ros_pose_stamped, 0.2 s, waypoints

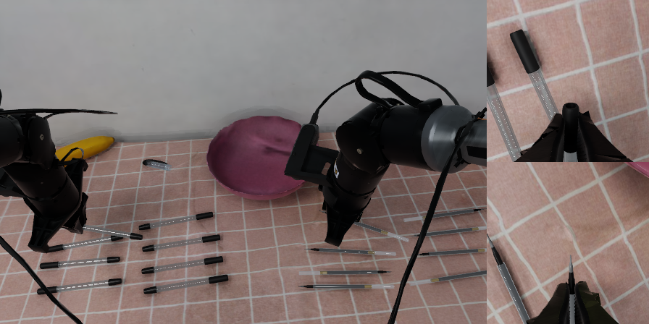R 400 -87 54, 26 4 -96, 89 -39 23, 4. L 406 319 50, 18 7 -98, 97 -20 16, 8. Camera 22 23 557, 70 4 -71, -1 -100 -7
right_pose: {position: {x: 0.3999, y: -0.0874, z: 0.0538}, orientation: {x: 0.826, y: 0.548, z: 0.121, w: 0.058}}
right_gripper: {position: 0.0036}
left_pose: {position: {x: 0.4059, y: 0.3192, z: 0.0502}, orientation: {x: 0.769, y: 0.632, z: 0.092, w: 0.027}}
left_gripper: {position: 0.0083}

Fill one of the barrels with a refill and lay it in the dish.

right_pose: {position: {x: 0.4051, y: -0.0826, z: 0.0918}, orientation: {x: 0.845, y: 0.484, z: 0.220, w: 0.057}}
right_gripper: {position: 0.0000}
left_pose: {position: {x: 0.4166, y: 0.2942, z: 0.0796}, orientation: {x: 0.819, y: 0.544, z: 0.171, w: 0.067}}
left_gripper: {position: 0.0000}
